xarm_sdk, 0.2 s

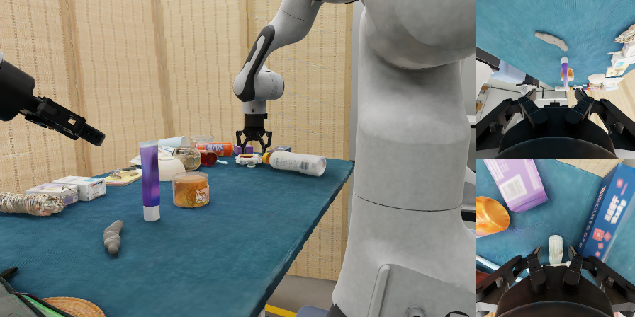R 568 -508 23, 0 0 -100, -94 -35 0, 58. L 475 293 193, -23 -79 -56, 96 -27 0, 85. Camera -22 675 270, 48 -86 -20, -87 -49 0
right.set_servo_cartesian([568.0, -508.3, 22.6, -179.8, -0.2, -69.8])
right.set_gripper_position(584)
left.set_servo_cartesian([475.5, 292.8, 192.7, -179.9, 55.7, 74.1])
left.set_gripper_position(850)

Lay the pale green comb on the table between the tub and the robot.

right.set_servo_cartesian([567.9, -510.0, 20.5, -180.1, 0.0, -69.6])
right.set_gripper_position(581)
left.set_servo_cartesian([475.6, 292.8, 192.5, -180.0, 55.7, 74.1])
